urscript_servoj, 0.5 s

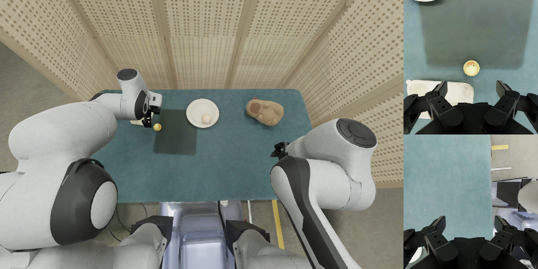R joints -1 -41 -1 -154 0 112 44, 322 -260 292, -3 1 -100, -100 1 3, 85. L joints 8 18 -4 -120 2 138 46, 581 298 126, 0 1 -100, -100 -3 0, 85. Camera 199 27 880, 38 0 -93, 6 -100 3
servoj([-0.0129, -0.7098, -0.0156, -2.6953, -0.0085, 1.9594, 0.7744]) # right
rq_move(0) # right
servoj([0.1437, 0.3157, -0.0625, -2.0925, 0.0393, 2.4048, 0.8096]) # left
rq_move(0) # left

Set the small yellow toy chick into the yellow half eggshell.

servoj([0.1484, 0.3147, -0.0681, -2.0905, 0.0282, 2.4004, 0.8148]) # left
